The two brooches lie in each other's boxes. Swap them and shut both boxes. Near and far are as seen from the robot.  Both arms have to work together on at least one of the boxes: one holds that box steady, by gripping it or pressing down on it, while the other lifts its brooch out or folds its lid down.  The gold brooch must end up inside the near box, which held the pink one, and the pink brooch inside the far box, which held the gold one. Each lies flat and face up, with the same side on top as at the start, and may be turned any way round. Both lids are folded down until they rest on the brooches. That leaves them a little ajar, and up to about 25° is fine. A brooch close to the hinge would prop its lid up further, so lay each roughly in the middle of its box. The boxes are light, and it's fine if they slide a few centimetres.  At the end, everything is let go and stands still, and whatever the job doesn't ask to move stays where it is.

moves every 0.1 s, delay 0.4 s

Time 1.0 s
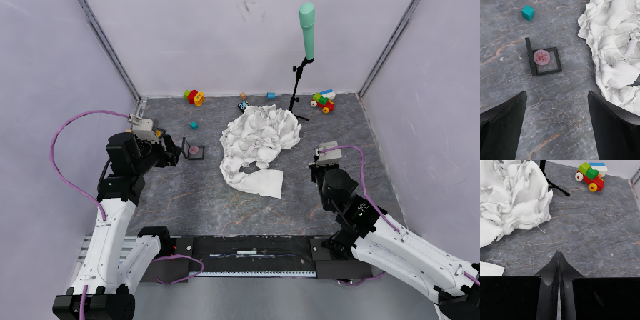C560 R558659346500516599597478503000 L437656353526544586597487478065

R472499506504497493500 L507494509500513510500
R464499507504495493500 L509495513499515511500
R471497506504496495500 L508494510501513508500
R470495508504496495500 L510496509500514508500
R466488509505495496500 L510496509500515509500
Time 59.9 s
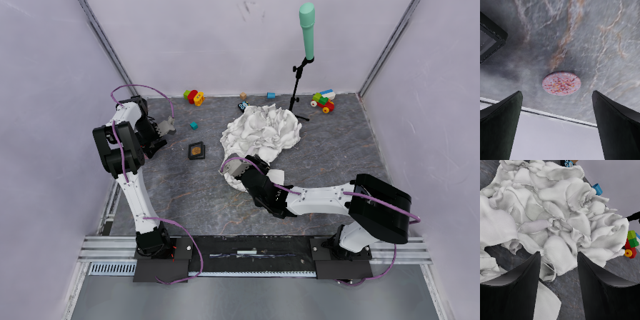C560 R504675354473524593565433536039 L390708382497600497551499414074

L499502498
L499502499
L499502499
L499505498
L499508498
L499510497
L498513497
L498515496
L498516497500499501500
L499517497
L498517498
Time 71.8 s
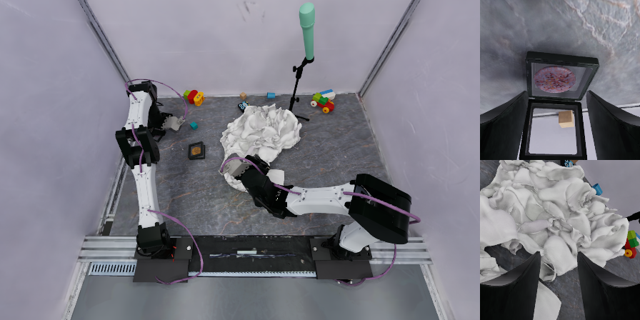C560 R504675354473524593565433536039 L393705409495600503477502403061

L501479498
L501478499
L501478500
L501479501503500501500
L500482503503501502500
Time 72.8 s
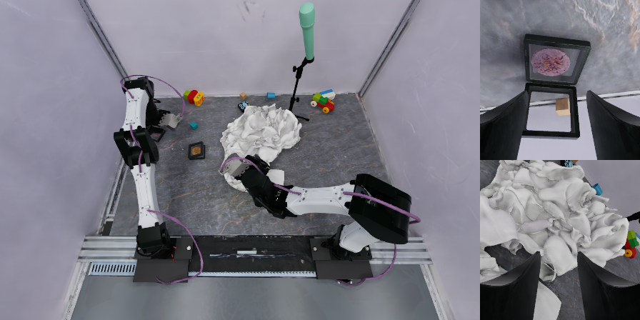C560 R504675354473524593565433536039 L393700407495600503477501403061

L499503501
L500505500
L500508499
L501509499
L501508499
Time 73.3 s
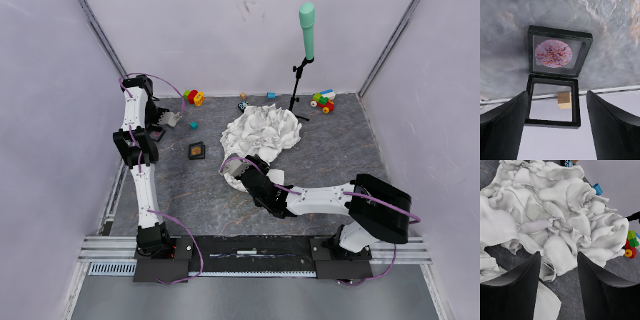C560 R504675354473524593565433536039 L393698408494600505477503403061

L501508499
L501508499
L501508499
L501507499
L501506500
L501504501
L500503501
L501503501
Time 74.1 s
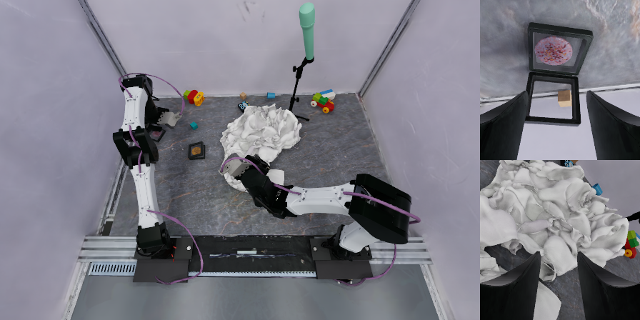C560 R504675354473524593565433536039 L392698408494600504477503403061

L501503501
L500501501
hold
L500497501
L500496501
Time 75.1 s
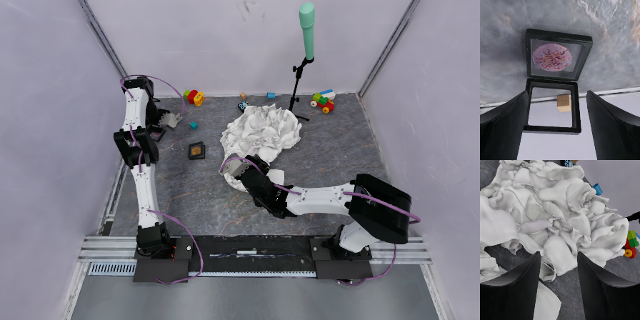C560 R504675354473524593565433536039 L392700408494600503477502403061

L500478502503504505478
L491465506507503511465
L483452510511501517479
L469453515514498519486
L458460520515495519500
L458474518513494516500
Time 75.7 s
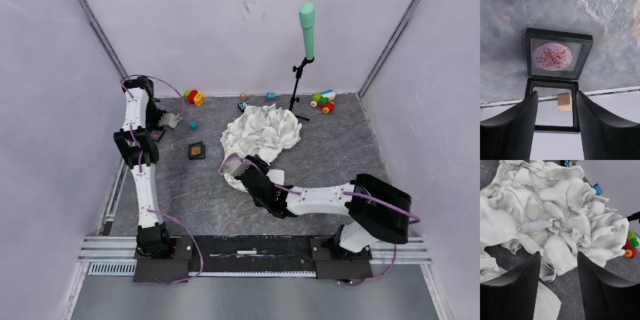C560 R504675354473524593565433536039 L392700408492600503475501403038

L454488518512493515500
L447499518511491515500
L455502513508492511500
L466512509504494508500
L478527506499496504500
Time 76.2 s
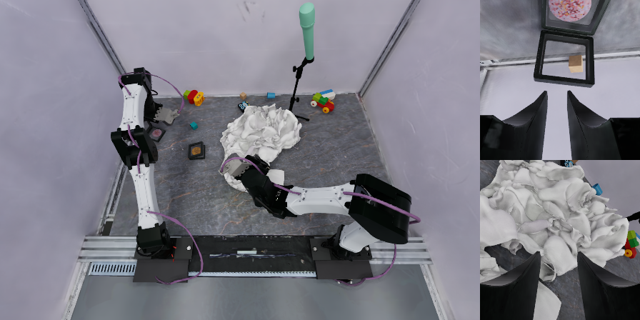C560 R504675354473524593565433536039 L385688413475596515475509404021

L491530503496498503500
L498529500495499502500
L504520495495500502500
L508513493496501502500
L516511491496503500500
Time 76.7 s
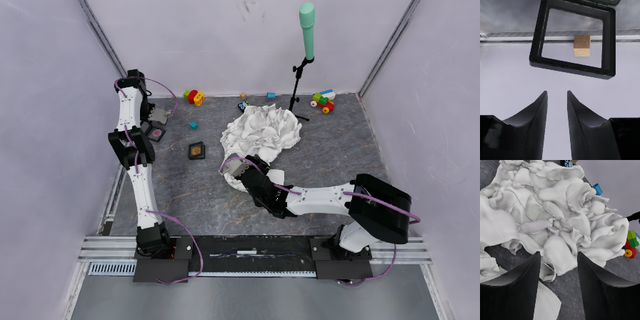C560 R504675354473524593565433536039 L375692416466592519480512403021

L522501495499504500500
L522489500503504498500
L520484502505503497500
L519487501504503493500
L519494497501502491500
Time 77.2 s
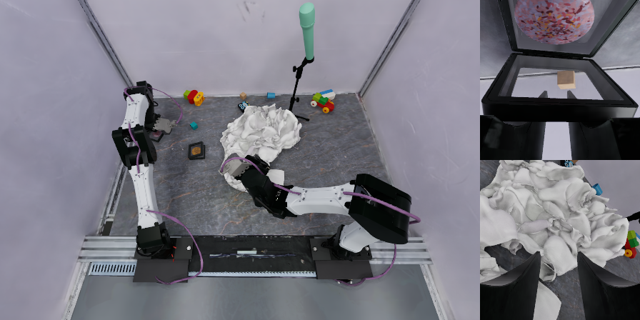C560 R504675354473524593565433536039 L377706412466594507479499402021

L519499497500502490500
L518501495499502492500
L516500495499502493500
L514501494499502495500
L512500496500501495500
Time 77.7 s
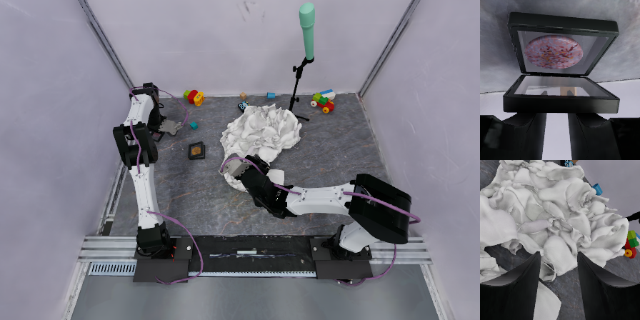C560 R504675354473524593565433536039 L384706411471595508475500403021

L513502496500501495500
L511503497500501495500
L511505497499501494500
L512508497499501494500
L512510496499501494500
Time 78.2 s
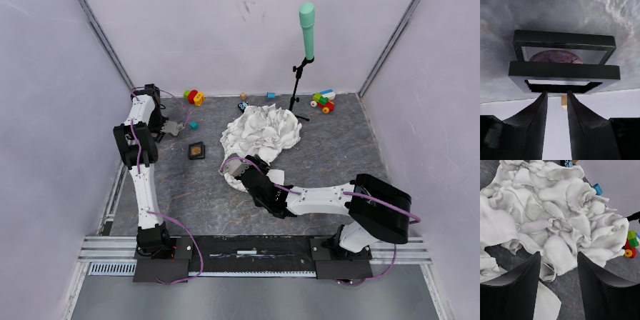C560 R504675354473524593565433536039 L387708410475597507473500404021

L512510496499501494500
L512510496499501494500
L512510496498501494500
L512510496498501494500
L512510496498501494500
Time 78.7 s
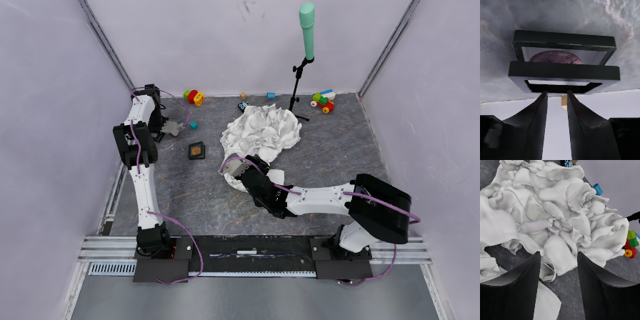C560 R504675354473524593565433536039 L387708410475596508473501404021

L512510496498501494500
L512510496498501494500
L511509496498501494500
L505496501501500497500
L499483507504500500500
L503470503502500499540
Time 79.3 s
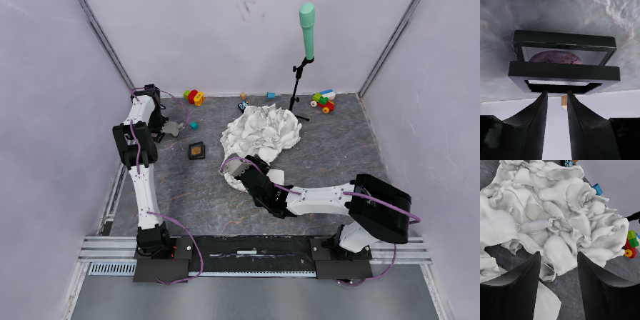C560 R504675354473524593565433536039 L387708410475596508473501404021

L507457499499501497540
L516452493497502494528
L524459485494503490500
L525481477490503490500
L521492477490502491500
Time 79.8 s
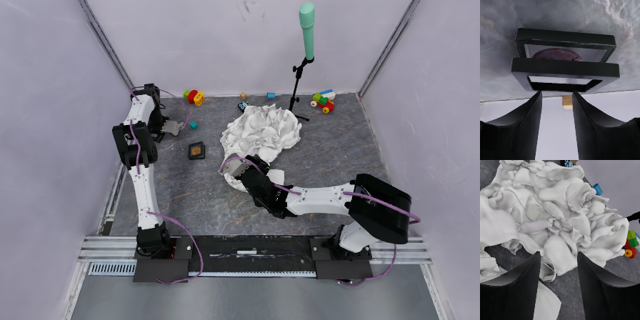C560 R504675354473524593565433536039 L388705411477597509473503404045

L511500483493501496500
L503502490495500499500
L498500495
L496495498
L495495500
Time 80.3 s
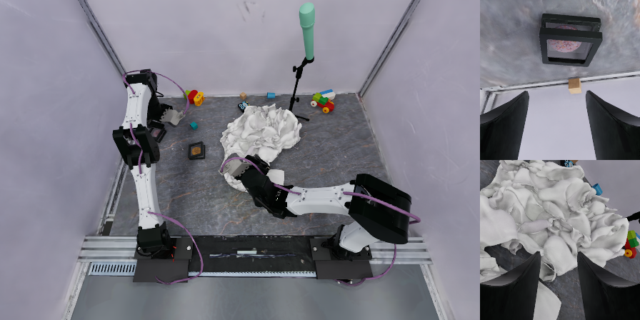C560 R504675354473524593565433536039 L397691409489599508470505405060

L495495500
L495495501
L495496500
L495497500
L496501499
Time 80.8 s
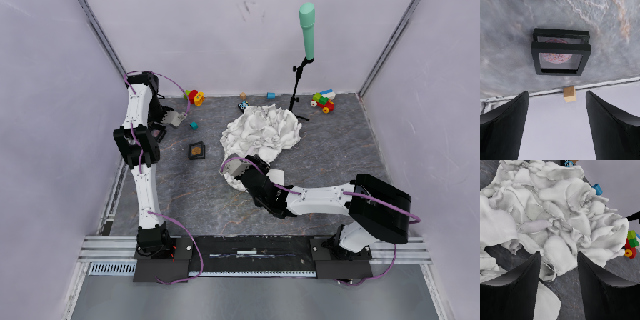C560 R504675354473524593565433536039 L398693407491600505470502405060

L497503499
L498503499
L498503500
L499503500
L499503500
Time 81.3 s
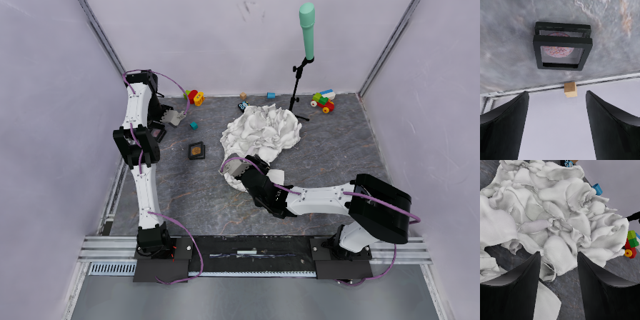C560 R504675354473524593565433536039 L398691407490599506470503405060

L500502500
hold
hold
hold
hold
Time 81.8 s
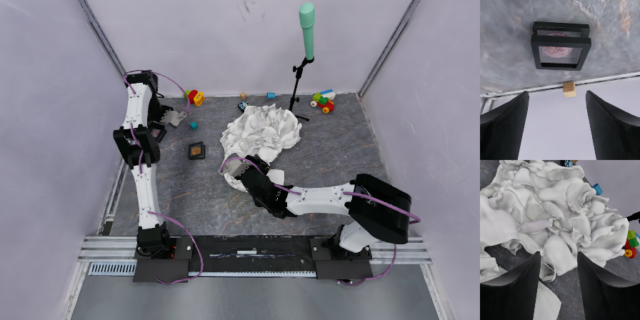C560 R504675354473524593565433536039 L398691407489599505470502405060

hold
hold
hold
hold
hold
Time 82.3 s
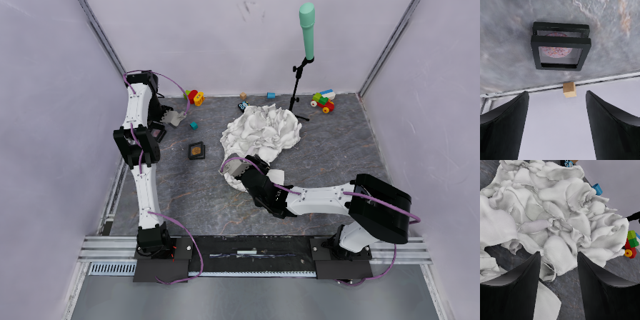C560 R504675354473524593565433536039 L398691407489599505470502405060

hold
hold
hold
hold
hold
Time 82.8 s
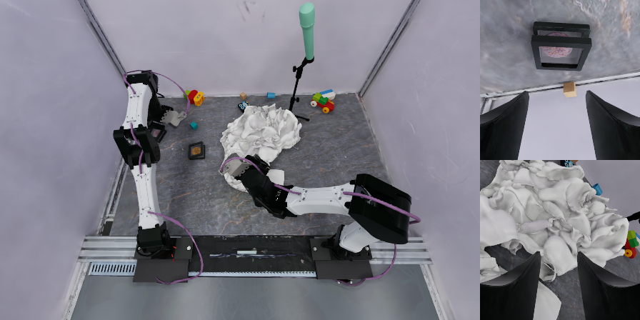C560 R504675354473524593565433536039 L398691407489599505470502405060

done
